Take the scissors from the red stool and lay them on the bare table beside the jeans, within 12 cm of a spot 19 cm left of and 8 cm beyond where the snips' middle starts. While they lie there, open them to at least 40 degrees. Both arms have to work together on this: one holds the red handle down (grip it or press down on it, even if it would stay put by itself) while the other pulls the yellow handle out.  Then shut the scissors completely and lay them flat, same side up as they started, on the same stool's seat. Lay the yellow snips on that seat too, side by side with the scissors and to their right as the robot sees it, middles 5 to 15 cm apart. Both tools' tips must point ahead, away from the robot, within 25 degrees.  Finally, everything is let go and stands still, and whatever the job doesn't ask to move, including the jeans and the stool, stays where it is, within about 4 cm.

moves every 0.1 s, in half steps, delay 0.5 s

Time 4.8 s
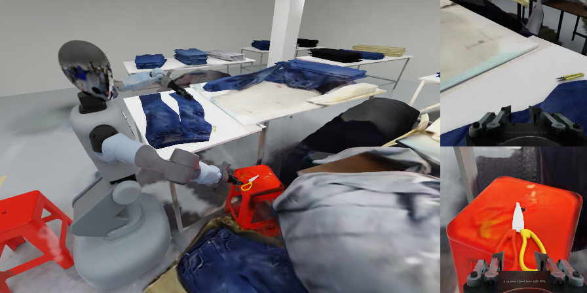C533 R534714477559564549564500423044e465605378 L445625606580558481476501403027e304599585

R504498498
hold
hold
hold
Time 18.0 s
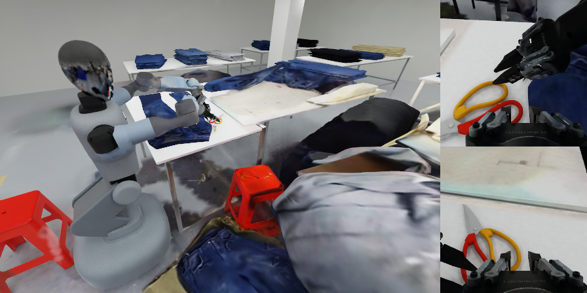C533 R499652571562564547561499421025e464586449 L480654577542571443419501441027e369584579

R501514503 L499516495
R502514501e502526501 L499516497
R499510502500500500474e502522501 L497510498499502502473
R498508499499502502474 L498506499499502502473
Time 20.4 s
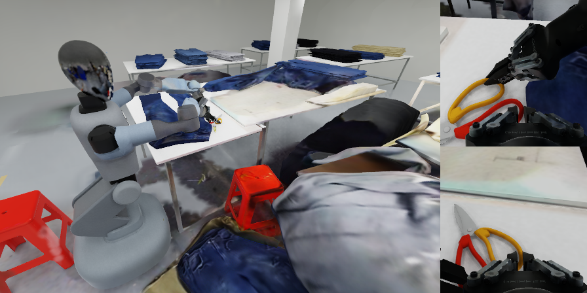C533 R501656573561563547561500421008e465593449 L480658575540571442418500443011e371586579

R523504512499466502492 L499506506
R525504513499466502492 L499506506
R523504516500466500492 L499506506
R521504515500470500492 L499506506
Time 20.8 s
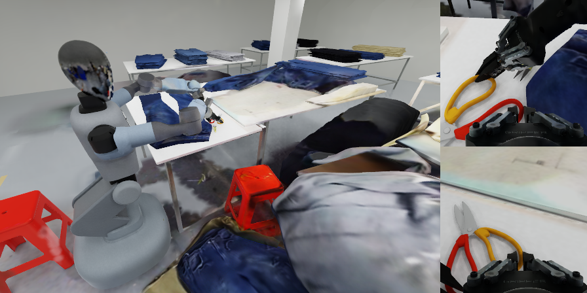C533 R506655575550563559577499436008e467592441 L480658575541571442418500443011e371586579

R514504511497480501492e492482521 L499506506
R511506509497484501492e490484524 L499506506
R511504509498484499492 L499506506
R509504508500486500492 L499506506
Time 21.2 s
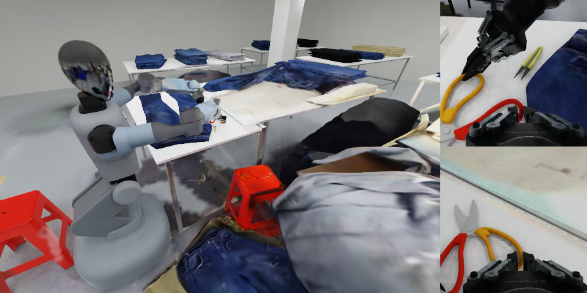C533 R511655578532563571591500459008e468591438 L480658575541571442418500443011e371586579

R508504507500488500492 L499506506
R504504505500492500492 L499506506
R504504505500492500492 L499506506e502492497
R505504508500488500492 L499506506e502490497
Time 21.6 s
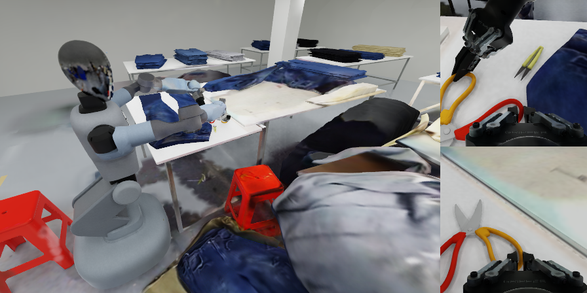C533 R514656581520564574597500474008e467589441 L480658575541571442418500443011e371586579

R507504509499488502492 L498508508
R504504505499494502492 L499506506
R502504501 L499506506
R498504499 L499506506
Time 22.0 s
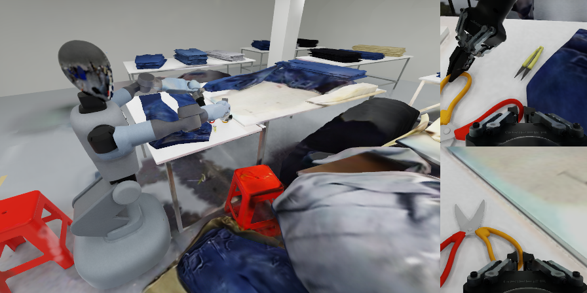C533 R515656582515563576598500482008e466590445 L480658575541571442418500442011e371586579

R498504499 L499506506
R498504499 L499506506
R498504499 L497506505
R498504499 L497506505
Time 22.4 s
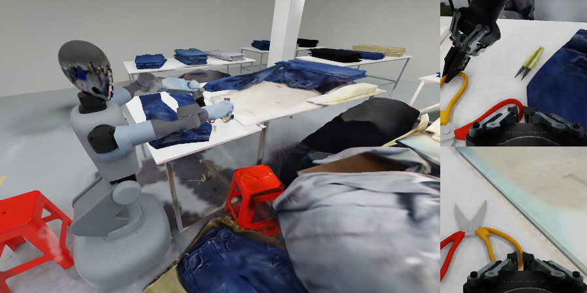C533 R516656583510563577599500488008e465591448 L481658575541571442418500442011e372585578

R498504499 L497506505
L497506505
L497506505
L497506505
R498502499498500499516 L497506505502498501514
R498502499498500499516 L497506505502498501514
R500502500500500500513 L496506502499500502511
L498500496
L502500497
L500500496
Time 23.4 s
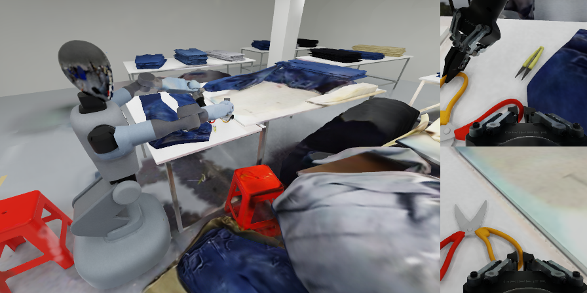C533 R516656583510563577599500487009e465591448 L481658575541571443418500442011e372585578

L500500496
R494476494498498499509 L496474502
R483450490497496498509 L492446509500498500500
R458452492496488500534 L484432530500486496500
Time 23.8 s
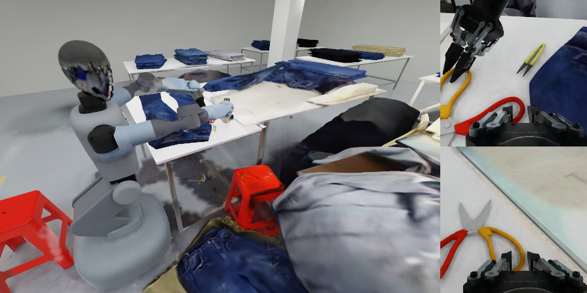C533 R516656583509564577599500488023e465591448 L480658576541571443419500441023e371585578

R436474494493482500529 L472436546499478495500
R451496496495488501519 L473464533498486499500
R453494497496488500530 L479466527499486497500
R446494493493484500526 L474460536499478497500
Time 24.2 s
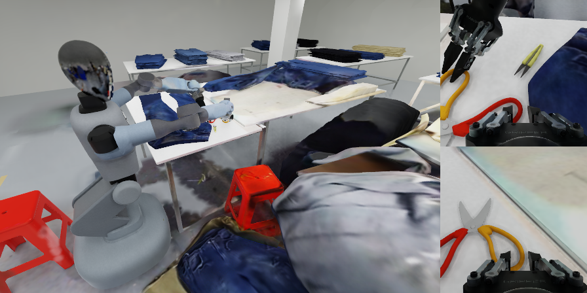C533 R516654582509565575599500488028e465589447 L479656576540571443419499442023e370584579

R444490497493484500532 L462448552498472496500
R455492497494488499519 L466448545498474496500
R474494501498494499511 L467450541498476496500
R487492502 L467450543498476496500
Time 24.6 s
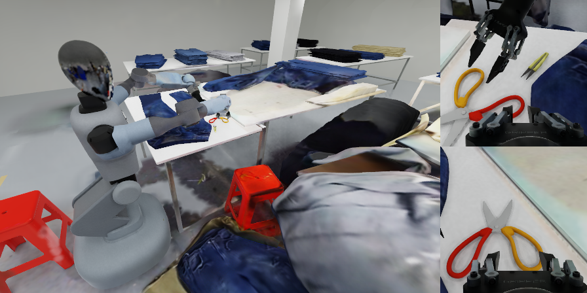C533 R506651581503568573600499497062e465584445 L476647583548570448426500433023e360578582

R493492503e494484506 L465450547498474496500
R495492504e493484508 L466450545499474495500
R498492503 L467450543499476495500
R496492502 L471456536498480496500
